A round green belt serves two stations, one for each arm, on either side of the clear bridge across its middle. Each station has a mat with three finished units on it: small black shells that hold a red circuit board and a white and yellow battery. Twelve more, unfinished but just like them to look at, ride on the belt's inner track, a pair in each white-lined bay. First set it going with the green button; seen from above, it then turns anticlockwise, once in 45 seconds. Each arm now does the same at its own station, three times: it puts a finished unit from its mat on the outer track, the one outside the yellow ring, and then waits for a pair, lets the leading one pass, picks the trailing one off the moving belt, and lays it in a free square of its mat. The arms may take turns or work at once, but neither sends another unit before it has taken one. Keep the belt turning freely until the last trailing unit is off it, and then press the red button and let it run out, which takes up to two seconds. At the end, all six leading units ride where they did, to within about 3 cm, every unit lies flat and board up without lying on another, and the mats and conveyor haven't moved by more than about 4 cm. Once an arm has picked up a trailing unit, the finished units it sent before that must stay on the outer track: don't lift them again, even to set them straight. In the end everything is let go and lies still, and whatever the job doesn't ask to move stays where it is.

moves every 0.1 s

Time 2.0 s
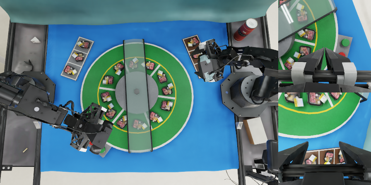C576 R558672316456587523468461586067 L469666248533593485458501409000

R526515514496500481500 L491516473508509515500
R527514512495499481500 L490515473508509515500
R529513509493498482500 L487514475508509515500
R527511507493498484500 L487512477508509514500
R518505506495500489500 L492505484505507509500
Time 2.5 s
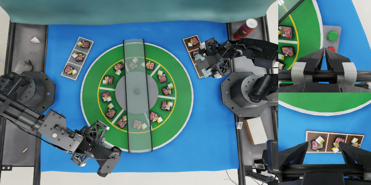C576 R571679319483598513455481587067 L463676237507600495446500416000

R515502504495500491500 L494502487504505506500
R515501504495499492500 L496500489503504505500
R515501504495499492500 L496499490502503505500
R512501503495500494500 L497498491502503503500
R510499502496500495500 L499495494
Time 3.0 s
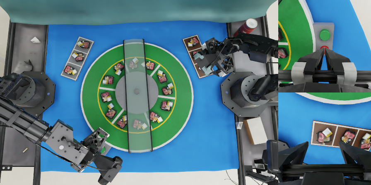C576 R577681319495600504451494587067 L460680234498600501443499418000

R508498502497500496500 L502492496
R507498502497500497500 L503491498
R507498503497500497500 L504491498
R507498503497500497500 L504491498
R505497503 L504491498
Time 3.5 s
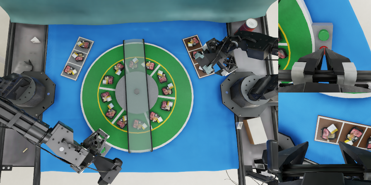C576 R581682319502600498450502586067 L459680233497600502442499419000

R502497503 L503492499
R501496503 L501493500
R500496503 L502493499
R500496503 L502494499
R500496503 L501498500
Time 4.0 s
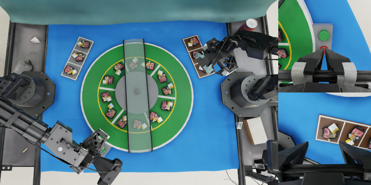C576 R582682319503600497449504586067 L460678233498600501442500419000

R500496503
R499496503
R499497502
R499498501
hold
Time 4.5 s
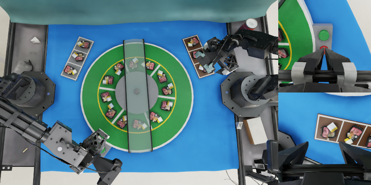C576 R582681319502600498450503587067 L460678233499600501442500419000

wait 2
L502515499
L505530499
L504532500
L500528501501500503500
L499523502501501503500
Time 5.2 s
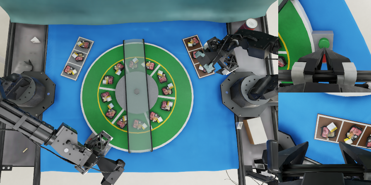C576 R582681319502600498450503587067 L463684231501600499442500419000

L499520503501500503500
L498518504502500503500
L498516504502500503500
L498515504
L499514504
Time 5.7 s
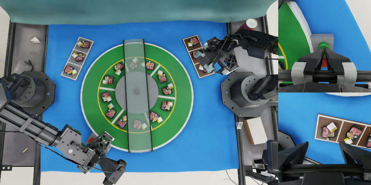C576 R582681319502600498450503587067 L463688231500600499441499419000

L499513504
L499513503
L499513503
L498502504502499502500
L499489504
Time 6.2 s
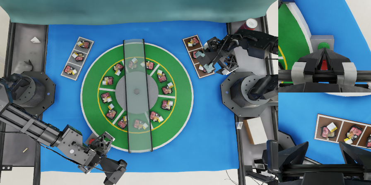C576 R582681319502600498450503587067 L463689230500600499441499419000

L497479512501498502500
L497471518500497500500
L495478530500495500540
L491488538501495501540
L488498543501495502540
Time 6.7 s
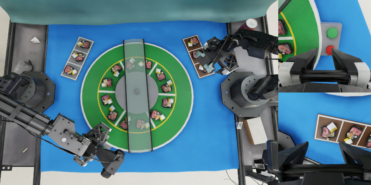C576 R582681319502600498450503587067 L461680240499600500445499417036

L487501543501495502527
L487503543500495501513
L488504542500495501500
L488504542501495501500
L487504542501495502500
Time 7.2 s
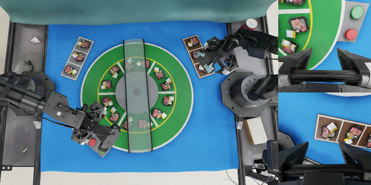C576 R582681319502600498450503587067 L458679256500600499450499413055

L487504542501495502500
L486505542500495502500
L486506542500495502500
L486506542500495502500
L486505541501494502500
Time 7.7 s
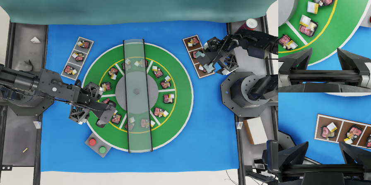C576 R582681319502600498450503587067 L453679275500600499456500410055

L485506541501494502500
L485506540500495502500
L485506541500495503500
L485506541500494503500
L485506540500494503500
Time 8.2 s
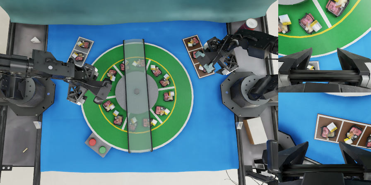C576 R582681319502600498450503587067 L449679293501600500463501407055

L484506540500495503500
L484507540499495503500
L484507539499494503500
L484507538499494503500
L485507538499494503500
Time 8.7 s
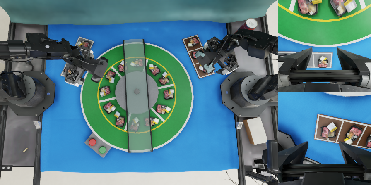C576 R582681319502600498450503587067 L445679311501600501469501405055

L485507538499495503500
L485507538498495503500
L488506539498495502500
L488506539498494502500
L488506539498494502500
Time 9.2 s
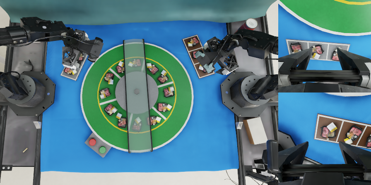C576 R582681319502600498450503587067 L440679326501600501475501403055

L488506539498494503500
L489506536498495502500
L492507524498497502500
L493508520498497502500
L493509518498497502500
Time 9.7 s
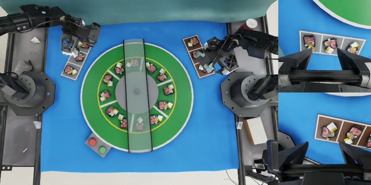C576 R582681319502600498450503587067 L436679341501600501481501402055

L493509519498497502500
L494508517498497502500
L496508512498498502500
L496509509498498502500
L496509508
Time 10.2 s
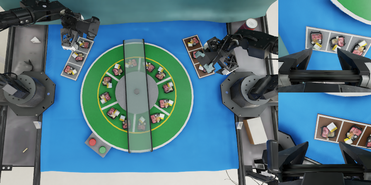C576 R582681319502600498450503587067 L435680347500600501484501401055

L496510508
L496510508498498501500
L496510507498497501500
L496509506498498501500
L497508504
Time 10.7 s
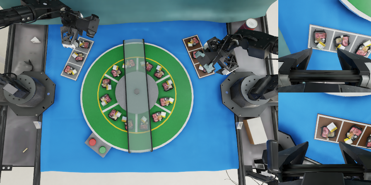C576 R582681319502600498450503587067 L434682349500600501486501401055

L498507502
L499506501
L499506500
L498507500
L498507500
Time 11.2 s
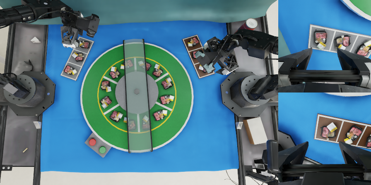C576 R582681319502600498450503587067 L434682350500600500486500401055

L499505500
L499503499
hold
hold
hold
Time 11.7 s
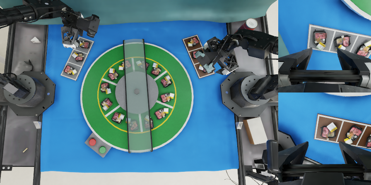C576 R582681319502600498450503587067 L434683350499600499487499401055

hold
R499513501 L500510502500497500500
R498525503500501500500 L500520504500495500500
R499534502 L501529505500494500500
R499537501499502499500 L500534504500493501500
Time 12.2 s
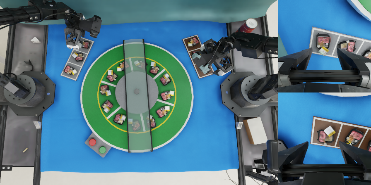C576 R580689321502600498451502587067 L435690352500600500491500400055

R500530499 L499529501499495501500
R502523497 L498522500
R504514496 L497514498
R504509496 L497509497
R504506496499500499491 L497506496
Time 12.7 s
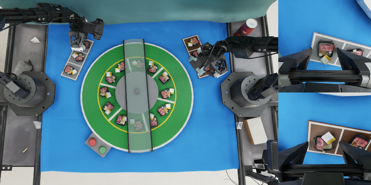C576 R580696322502600498452503588065 L435697354499600500494500400055

R503505496499500499491 L497505496
R504504496499500500460 L497504496500500501460
R504504496499500500460 L497504496499500501460
R504503496499500499460 L496504495499499501460
R504503496499500499460 L497503495499500501463
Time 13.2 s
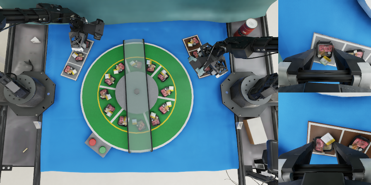C576 R580697321502600498452503588041 L435697354500600500494500400037

R502497498499500499460 L498498497499500501463
R500491500499500499460 L499492499499499501463
R495476500 L501476497
R489462501 L505462496
R479456493 L511453487
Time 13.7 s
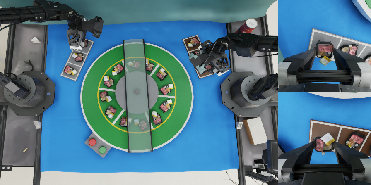C576 R578689321503600496453505588041 L435691352498600497496497400037

R471456486 L514453475
R477471488 L513468479502502499490
R488485495 L508483489502502499490
R496494501 L503492497
R497495502 L502494499
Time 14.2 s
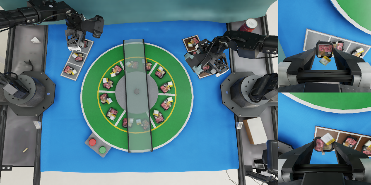C576 R573681317504600496451505587041 L438682346498600498495498400037

R496496503 L502495500
R496496503 L502495499
R498497502 L501496499
R499498501 L501497499
hold
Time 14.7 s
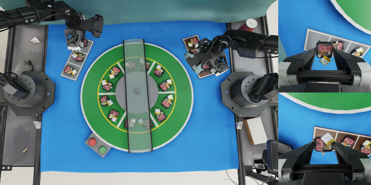C576 R572680317503600497452504587041 L438681346499600499495499400037

hold
hold
hold
hold
R494500490500507500490 L507500494
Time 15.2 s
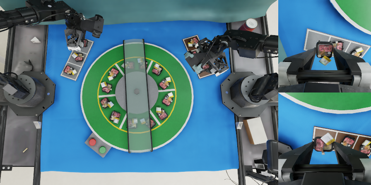C576 R572680317503600498454504588041 L438681346499600499495499400037

R488500481500514500490 L514500488500498499490
R484500475500516500490 L519500484500497500490
R484501473500516500490 L522501482
R483501472500517500490 L524500483500498500490
R482501471500517500490 L525502483500497500490
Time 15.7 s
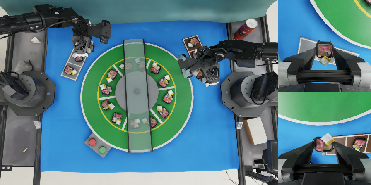C576 R566680308503600498478503597041 L445680339499600500499500400037

R482502471500517500490 L525504484499497500490
R482502472500517500490 L525504483499497500490
R484506473500517500490 L524507484499497500490
R485509474500517500490 L523509483500497500490
R486512479500517500490 L521511488500497500490
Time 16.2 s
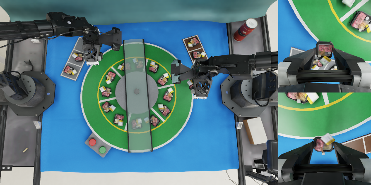C576 R558682295503600498511501599041 L456682330499600499505499400037

R486513483500516500490 L519513491500497500490
R487516492500509500490 L513517496500496500490
R488519499500501500490 L510520497500496500490
R491517505500497500490 L505517497500496500490
R493513507500495500490 L501514497500496500490
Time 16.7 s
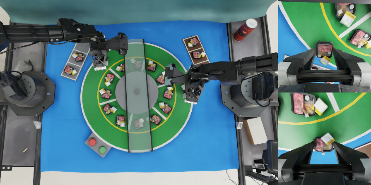C576 R553688292504600498519501598041 L461688328500600500511500401037

R496507509500495500490 L496510495500495501490
R498504510500496500490 L493509494499495501490
R499502510500496500490 L492506493499496501490
R499502510500496500490 L492504494499496501490
R499502510500496500514 L493502493500496500514
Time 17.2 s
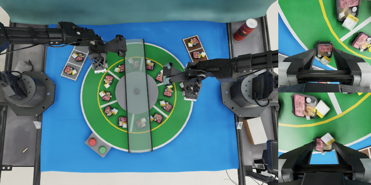C576 R552689296504600498512501599041 L459690326498600499518499402037

R499502510500496500514 L494501493500495500514
R498495511500495500512 L494494493500495500512
R498489512500494500500 L493488494500495500500
R494483500500499500500 L499484491500502500500
R488479488501504501500 L505484488500509500500
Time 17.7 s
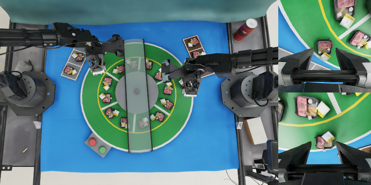C576 R551686298504600498509502600053 L457686322498600498521499402049

R482484476501507501508 L511488485500515500505
R479491469500507501508 L515491484500519499505
R478497468500508501505 L516492485501520499500
R478500468500508500500 L517492485500519499500
R477500468500508500500 L518490487500519499500
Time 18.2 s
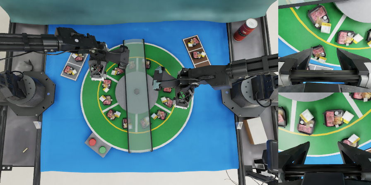C576 R541683286503600498523501597061 L463682315499600499494499400053

R479498470500507500500 L517490490500518500500
R485498480500505500500 L511494494500512500500
R488495484501504500500 L509496496500510500500
R489492486501504500500 L509497496500510500500
R490491486500503500500 L509496497500510500500
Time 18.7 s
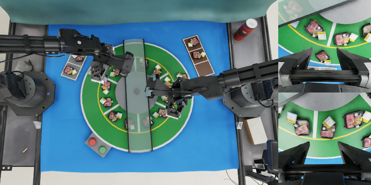C576 R535681277504600499533500595061 L467678311499600499475499403053

R492492489500502500500 L508497497500508501500
R494494493500502500500 L506499498500506501500
R495494494500503501500 L505500499500506501500
R495495494500503501500 L504501499500507500500
R495495493500503500500 L504501500500508500500
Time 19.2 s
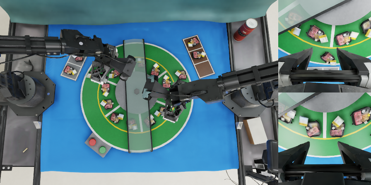C576 R533678274504600499537500593061 L468677310499600499465499406053

R495495493501503500500 L505500499500508500500
R495495494501503500500 L505500499500508500500
R496496495 L504501499500506501500
R497497498 L503502501500503501500
R498499499 L503502501
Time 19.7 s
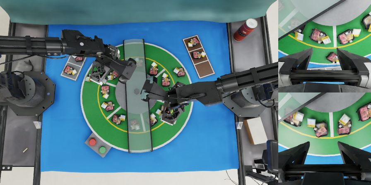C576 R531677272504600499541499591061 L469677309499600499458499409053

L503502502
L503501502
L502502501
L501501501
hold
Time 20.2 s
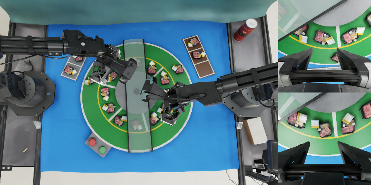C576 R531677272504600499541499591061 L470677309498600499458499409053

hold
hold
hold
hold
hold
